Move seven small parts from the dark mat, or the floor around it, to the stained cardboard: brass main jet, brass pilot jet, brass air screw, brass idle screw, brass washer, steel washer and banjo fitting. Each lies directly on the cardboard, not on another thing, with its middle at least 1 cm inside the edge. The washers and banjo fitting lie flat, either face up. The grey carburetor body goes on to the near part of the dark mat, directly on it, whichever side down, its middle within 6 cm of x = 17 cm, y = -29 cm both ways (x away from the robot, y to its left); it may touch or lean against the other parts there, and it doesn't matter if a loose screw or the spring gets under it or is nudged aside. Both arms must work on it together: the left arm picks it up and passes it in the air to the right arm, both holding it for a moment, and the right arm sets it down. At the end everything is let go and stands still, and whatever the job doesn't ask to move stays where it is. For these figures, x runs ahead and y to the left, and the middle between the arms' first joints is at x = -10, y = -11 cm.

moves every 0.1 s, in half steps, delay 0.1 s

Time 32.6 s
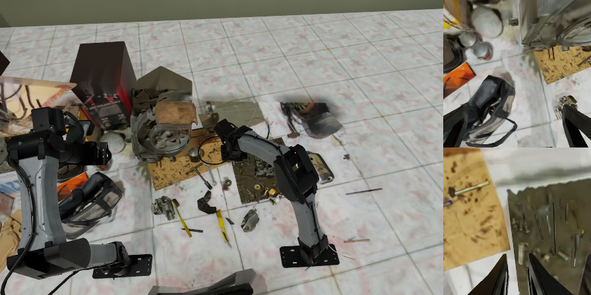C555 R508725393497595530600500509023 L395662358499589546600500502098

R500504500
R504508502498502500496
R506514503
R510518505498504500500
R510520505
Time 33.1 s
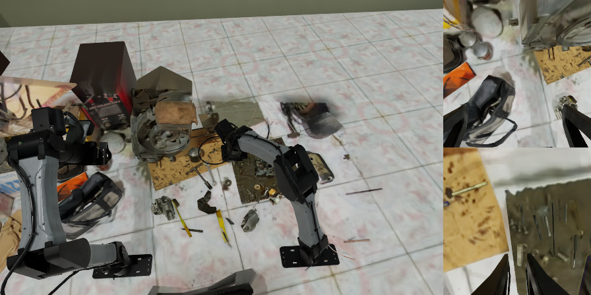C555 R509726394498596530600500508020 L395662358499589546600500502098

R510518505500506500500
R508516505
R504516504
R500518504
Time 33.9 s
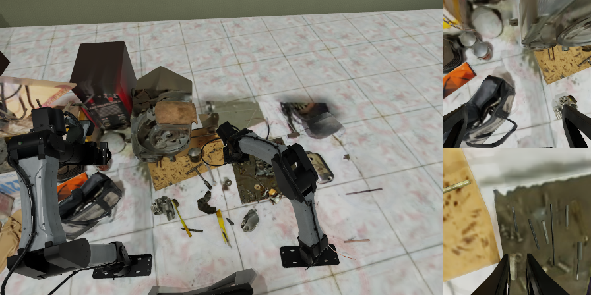C555 R510731395499596529600499507020 L395662358499589546600500502098

R500516500
R498518502
R498520502
R500526500
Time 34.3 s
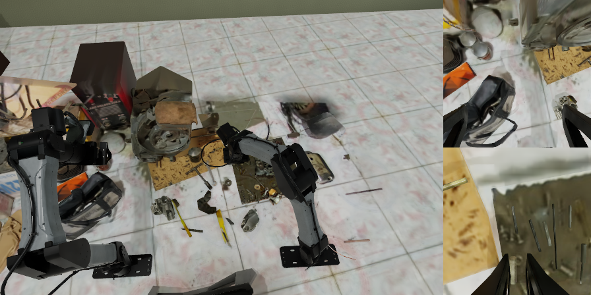C555 R510732395498595530600500507020 L395662358499589546600500502098

R500500500500500500500
hold
hold
hold
R500502500500500500481
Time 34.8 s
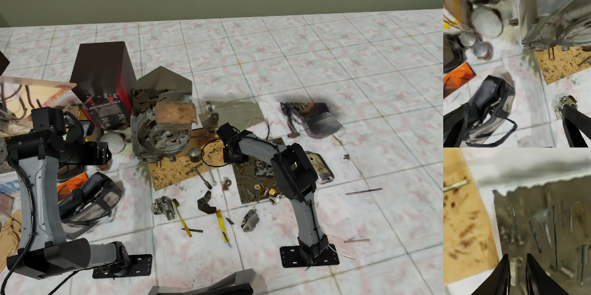C555 R510732395498595530600500507020 L395662358499589546600500502098

R500500500500500500481
R502502498500500500493
R502502498500500500495
R502502498500500500495
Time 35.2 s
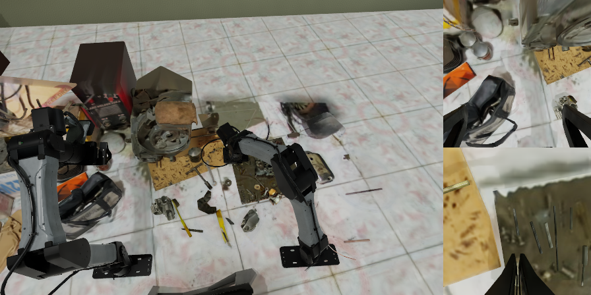C555 R510732395498595531600500507006 L395662358499589546600500502098

R502502498500500500495
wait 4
R502484498500502500495
R502466498
R502454500505518508495
R500442500509532517495
R496432504516542523495
R496424506520548528495
R489430515522550530495
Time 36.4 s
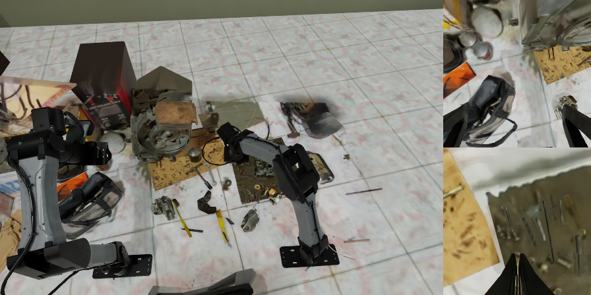C555 R511729394498595532600504494006 L395662358499589546600500502098

R482440523523552532495
R474456526523552532495
R468466525523552532495
R461466529525552534495
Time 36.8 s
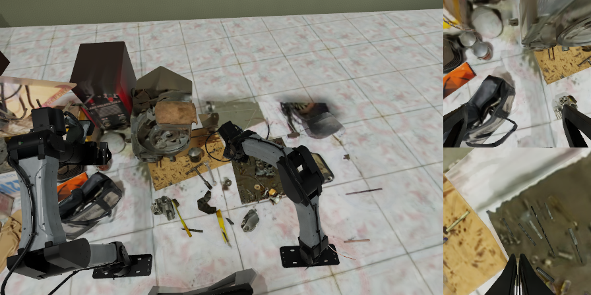C555 R510725397497591541593518468006 L395662358499589546600500502098

R461470533525552534495
R467474531523552532495
R472482528523554532495
R476488524522554530495
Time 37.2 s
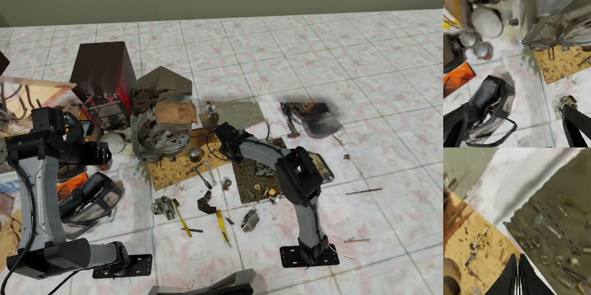C555 R506723400495586550582532452006 L395662358499589546600500502098

R478496520520554530495
R478500518520552530495
R480500518520552530495
R482500519520552530495
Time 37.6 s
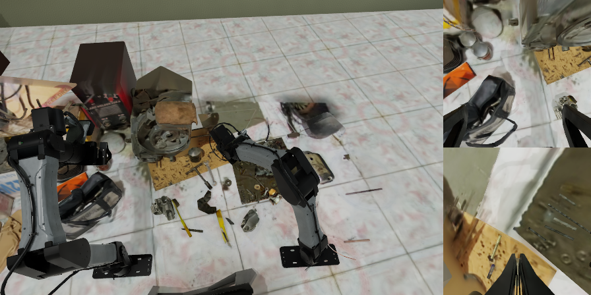C555 R503723403498581559561548436006 L395662358499589546600500502098

R482498519520554530495
R484500519520550528495
R484498519520548526495
R484502523516534519495
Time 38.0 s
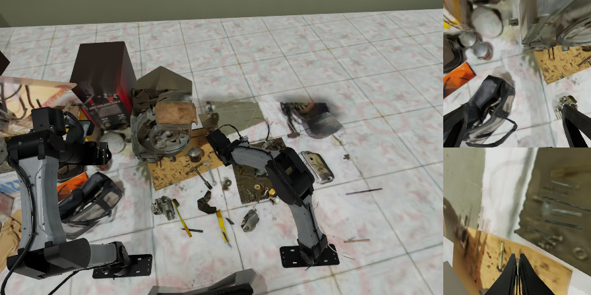C555 R502726404504577564539557428006 L395662358499589546600500502098

R484508525515522515495
R484514525511512511495
R486518523509508507495
R489508517508504505495
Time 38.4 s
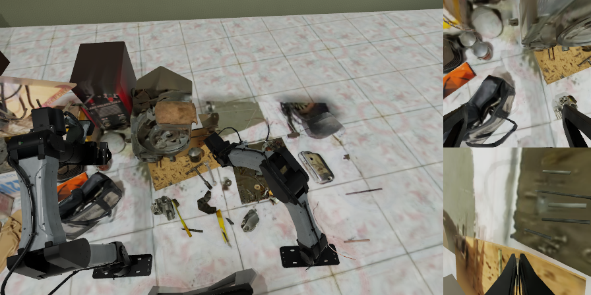C555 R501730407506575566530562427006 L395662358499589546600500502098

R493502513506504504495
R495502508
R496502504
R496502504500502500514
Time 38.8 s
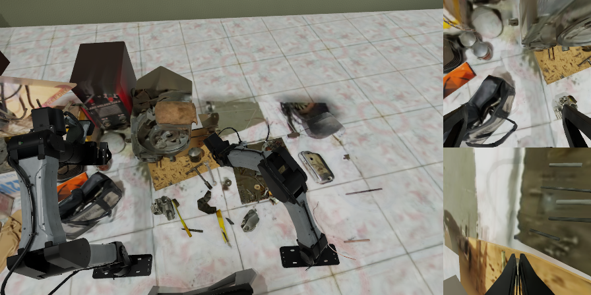C555 R500730408505573568529564428006 L395662358499589546600500502098

R496502504500502500514
R496502502500502500511
R498510496
R500510496
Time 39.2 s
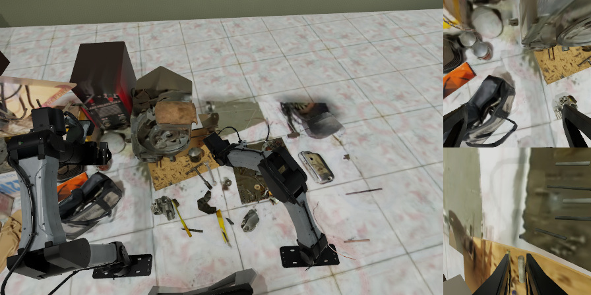C555 R500729409505572569528565429018 L395662358499589546600500502098

R500510498
R500486498
R500462498
R499436486492498497500
R496408476490498497500
R512410455480494494500
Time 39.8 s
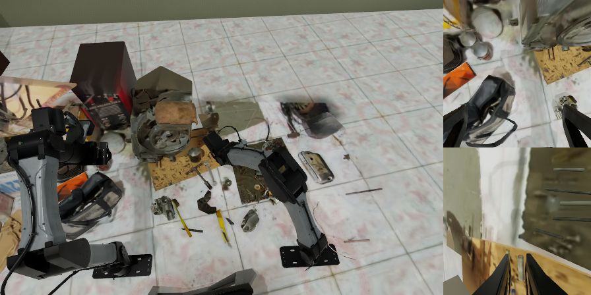C555 R501727407508575566530561427018 L395662358499589546600500502098

R528416436471490491500
R545440424463486489500
R557466419459484486500
R554480428463486489500
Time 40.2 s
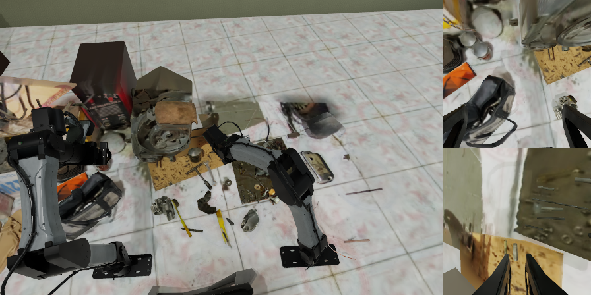C555 R504720401509582557535551421018 L395662358499589546600500502098

R562490427459486486505
R565492421457484486505
R550490434465486489500
R550486430463484489500
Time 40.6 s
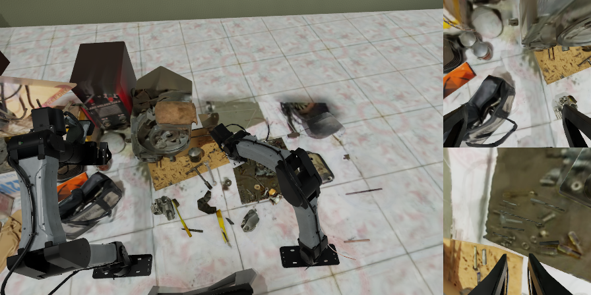C555 R513721392513590541542533415023 L395662358499589546600500502098

R550484432461484489500
R543484439467486491500
R543484441467486489500
R537484447469486491500
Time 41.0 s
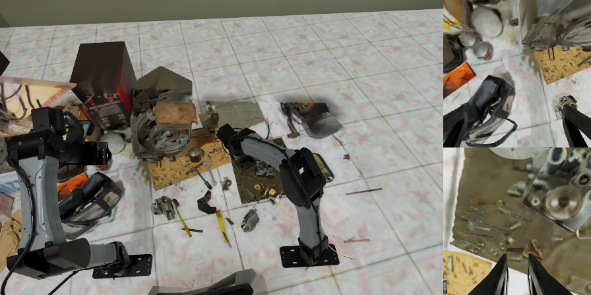C555 R521722385517595526549515414023 L395662358499589546600500502098

R535486447471488491500
R528484454474490494500
R521490464480492496500
R514494471486494499500
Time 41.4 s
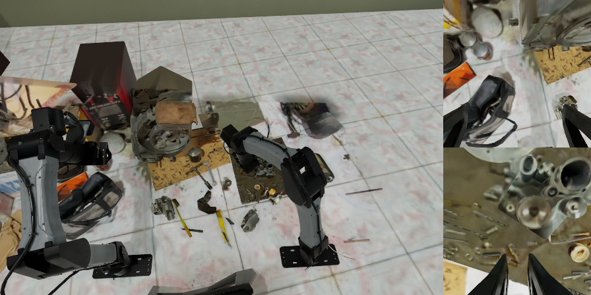C555 R525723381520597517553504415023 L395662358499589546600500502098

R512498477490496499500
R510502477492498499500
R508502481
R505502484
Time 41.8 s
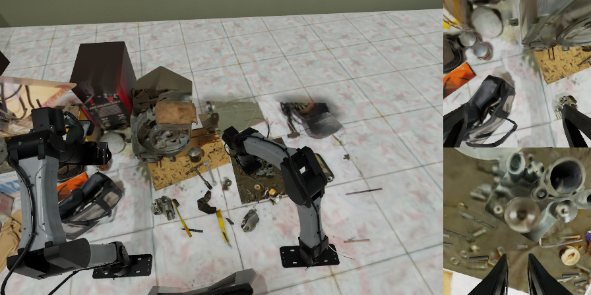C555 R527725378521597512554499416023 L395662358499589546600500502098

R501496488
R499490492
R498486496
R499484494
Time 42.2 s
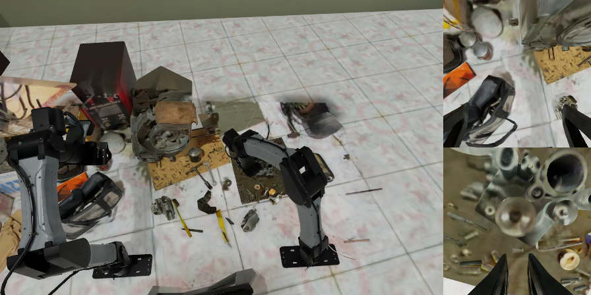C555 R527727378521597512554499416023 L395662358499589546600500502098

R501484492
R501484492
R501484492
R501484492
R501484492
R501484492
R501484490
R499484492
R501484492
R501484492
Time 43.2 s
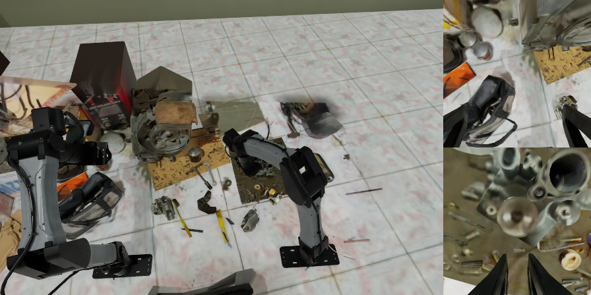C555 R527727378521597512554499416023 L395662358499589546600500502098

R501484492
R501484492
R501484492
R501484492
R503488492
R503494494
R502498496
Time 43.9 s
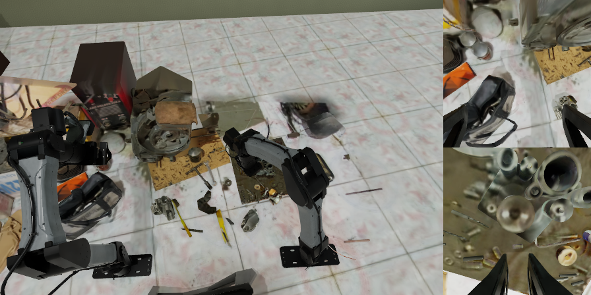C555 R527725377520597513554500416023 L395662358499589546600500502098

R500498496
R502498496
hold
R500504498
R500510498
R500516498
R498520500
R496522502
R494524503
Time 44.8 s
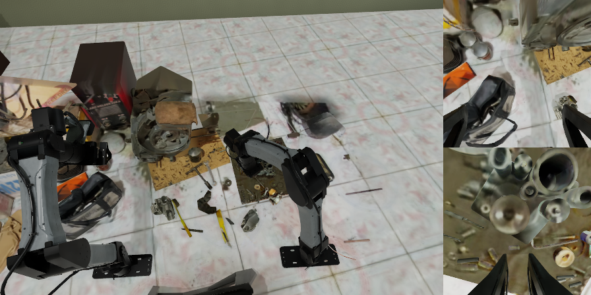C555 R527726376520597512554499416023 L395662358499589546600500502098

R496522504
R496518504
R496516506
R496516504
